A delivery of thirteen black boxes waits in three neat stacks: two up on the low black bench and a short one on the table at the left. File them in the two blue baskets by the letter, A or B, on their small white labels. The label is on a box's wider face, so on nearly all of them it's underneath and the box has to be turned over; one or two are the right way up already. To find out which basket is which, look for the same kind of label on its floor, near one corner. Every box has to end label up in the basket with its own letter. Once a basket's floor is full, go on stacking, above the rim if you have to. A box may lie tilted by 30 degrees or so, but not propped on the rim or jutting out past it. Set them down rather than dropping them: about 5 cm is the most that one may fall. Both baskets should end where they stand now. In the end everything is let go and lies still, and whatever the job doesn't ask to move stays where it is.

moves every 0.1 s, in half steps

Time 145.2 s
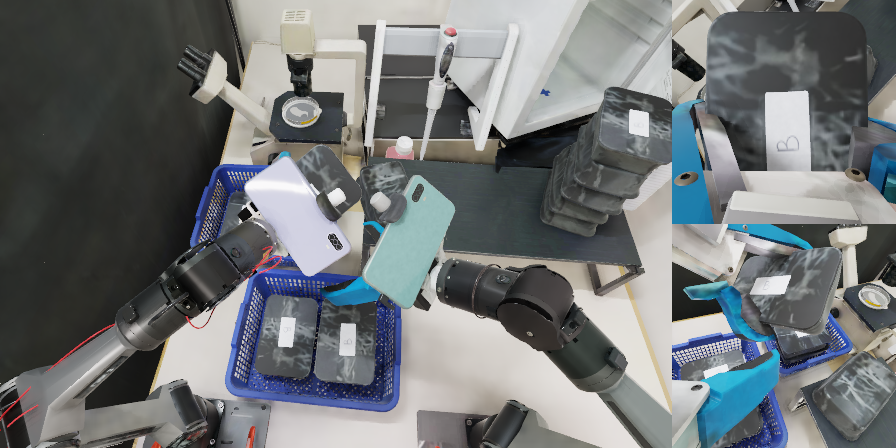C558 R502645324434554552552483584108 L487643353541553575564542435122

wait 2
R510502510500506500500 L497518489491496494490
R523504520497512500500 L493536479483492492490
R544516543493528499500 L483576455466482483490
R563526564489540500500 L477608432452472475490
R574540587486552500500 L472630414442464468490
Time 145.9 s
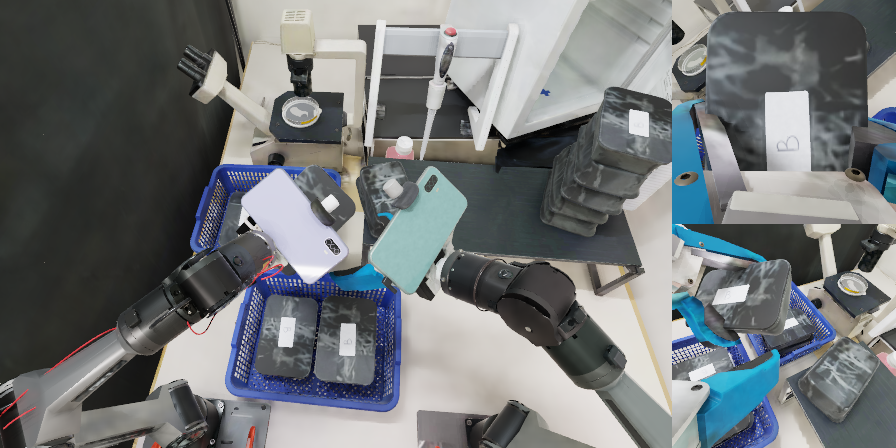C558 R509646331442556560564484576108 L484654346537562569573526437122

R576552600483558500500 L471636407439458468490
R568564605483560503500 L471636404439454471490
R560568610483560506500 L471636401440452472490
R553570611487558510500 L469634397440448475490
R549570613490556510500 L469632394439446477490
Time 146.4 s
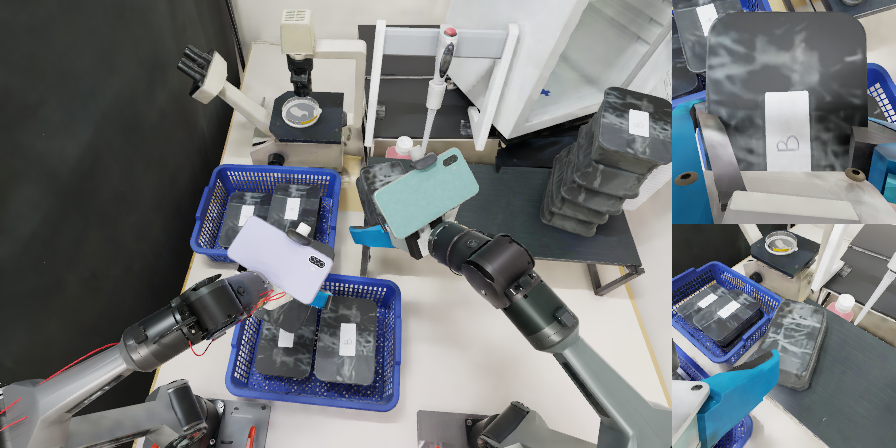C558 R520656351466561571587492549108 L479678330531578554590494457122

R545566606492552511500 L471622404449448484490
R543562599494548511500 L472612414457450492490
R536548575496538510500 L480578441475464497490
R529536556499528510500 L484550465487476502490
R519522530500516506500 L489526483496486501490
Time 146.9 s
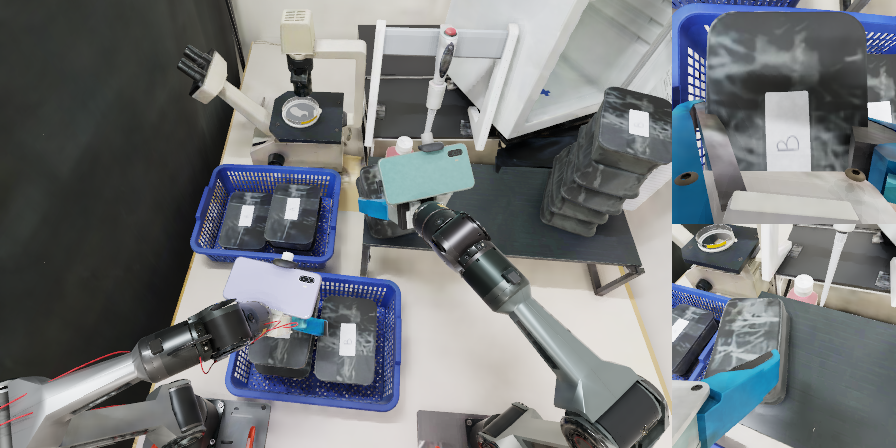C558 R527668370485562577598499520108 L475697316522588542597482486121

R513512513499508504500 L489516492497492500490
R509508503 L490512493496494501490
R508508500 L490512493496494501490
R504508499 L491510492497494500490
R504506499 L491510492497494500490
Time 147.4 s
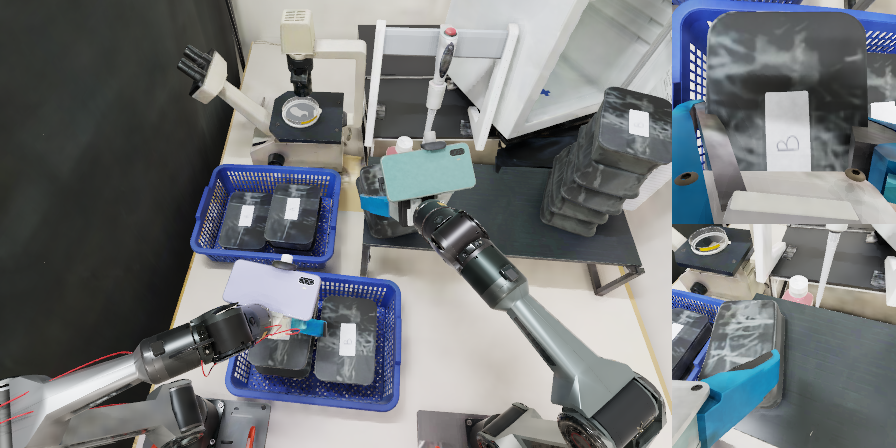C558 R528668371486562577598499518108 L474698315521588542598482488121

R503506497 L493508493
R503506497 L496504496
R500506497 L497500497
R500504497
hold
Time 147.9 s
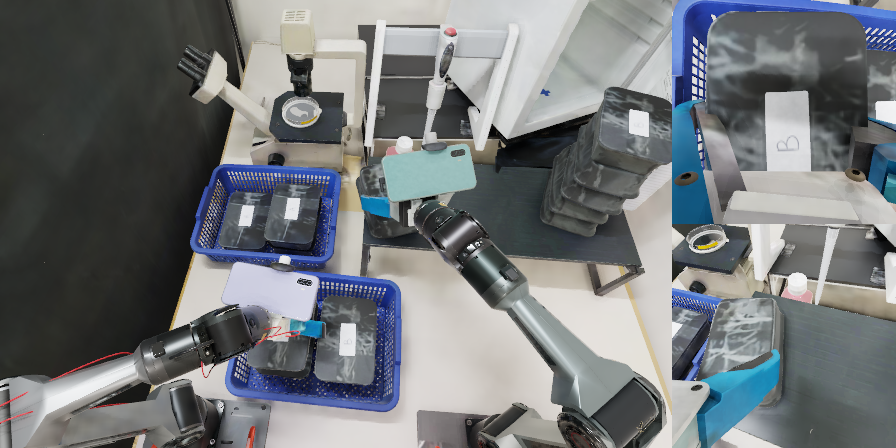C558 R528669371487563577598500517108 L474699315520589542598483489121

hold
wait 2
R502508516503498500500 L499512501
R505516530507496501500 L496522501
R503526542508496500500 L499530501
R502532549508494500500 L503532506
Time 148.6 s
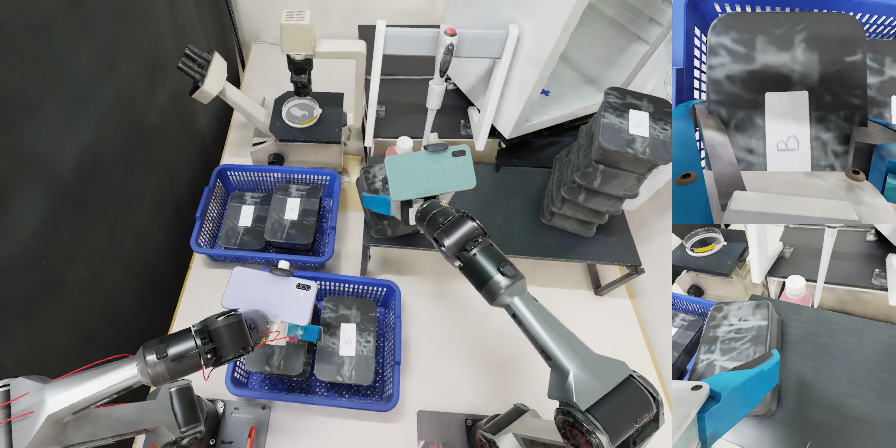C558 R529671374485561578598501518108 L472703314519589541598484489121

R498534548507494499500 L506526506
R498532548506496497500 L507520507
R495526537 L507510507
R497520528 L507502507
R502508518 L506498508
